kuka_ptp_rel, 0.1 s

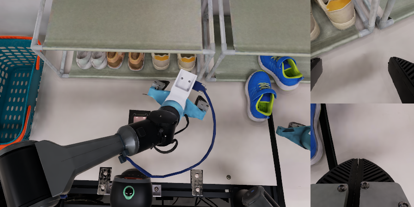R joints -50 72 -27 36 28 -67, 217 -441 204, 48 -14 -86, -20 -98 5, 0. L joints -64 113 -72 53 30 -78, 317 -99 209, 60 -29 -75, -43 -90 0, 95. Camera 88 -18 846, 29 0 -96, 3 -100 0

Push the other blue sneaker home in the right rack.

R: PTP_REL {A1 3.82, A2 -1.64, A3 1.47, A4 -3.88, A5 -0.94, A6 6.30}
L: GRIP(96.5)
